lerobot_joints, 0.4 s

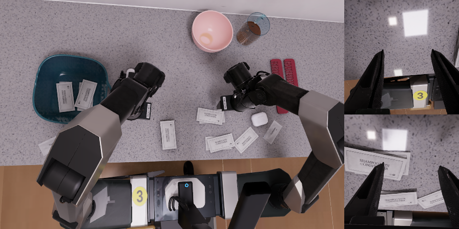R joints 33 117 -77 41 -3 29, 291 -149 56, 0 0 -100, 6 -100 0, 64. L joints -32 107 -72 48 4 -26, 261 180 98, -1 -1 -100, -9 -100 1, 58. Camera 152 197 857, 14 -18 -97, -2 -98 18
{"right_j1.pos": 32.9, "right_j2.pos": 117.2, "right_j3.pos": -76.7, "right_j4.pos": 41.4, "right_j5.pos": -3.2, "right_j6.pos": 29.3, "right_grip.pos": 67, "left_j1.pos": -31.9, "left_j2.pos": 107.2, "left_j3.pos": -72.3, "left_j4.pos": 48.5, "left_j5.pos": 3.5, "left_j6.pos": -25.7, "left_grip.pos": 61}

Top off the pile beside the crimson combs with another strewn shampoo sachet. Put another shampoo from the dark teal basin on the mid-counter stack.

{"right_j1.pos": 43.6, "right_j2.pos": 120.6, "right_j3.pos": -81.6, "right_j4.pos": 43.6, "right_j5.pos": -4.5, "right_j6.pos": 39.6, "right_grip.pos": 73, "left_j1.pos": -20.5, "left_j2.pos": 106.4, "left_j3.pos": -75.4, "left_j4.pos": 51.6, "left_j5.pos": 2.0, "left_j6.pos": -12.7, "left_grip.pos": 62}
